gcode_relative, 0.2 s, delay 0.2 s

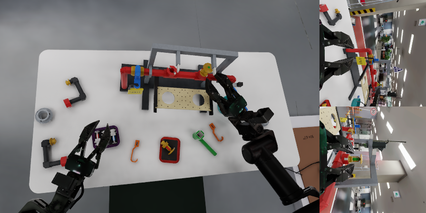R 566 -118 231, 73 63 25, 65 -76 0, 33. L 420 268 179, 90 -43 -11, -43 -90 0, 28. Camera 306 191 850, 24 -17 -95, -7 -98 16

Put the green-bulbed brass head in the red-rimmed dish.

T1 G91 G1 X2.9 Y2.8 Z1.7 A0.0 B0.0 C0.0 S33.8
T2 G91 G1 X0.0 Y0.0 Z0.0 A0.0 B0.0 C0.0 S28.5
